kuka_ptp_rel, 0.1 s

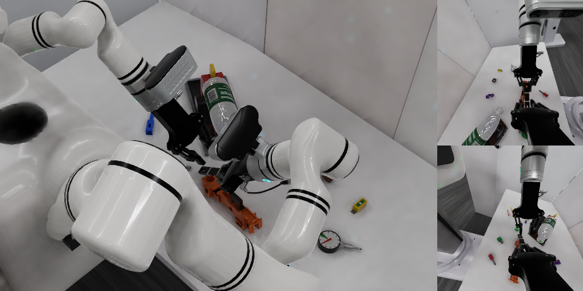R joints 25 108 -92 -89 -114 -87 97, 311 -49 137, 6 64 -77, 95 20 25, 16. L joints -27 -106 114 113 135 78 -151, 310 4 153, 27 -53 -81, -96 -15 -22, 22. Camera -194 -531 1012, 47 46 -75, 70 -71 0

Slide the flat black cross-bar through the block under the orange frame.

R: PTP_REL {A1 -5.70, A2 -0.88, A3 1.88, A4 -0.07, A5 3.17, A6 -0.48, A7 -3.31}
R: GRIP(0.0)
L: PTP_REL {A1 -8.09, A2 -1.21, A3 -0.37, A4 -10.88, A5 -3.25, A6 1.38, A7 3.49}
L: GRIP(29.1)
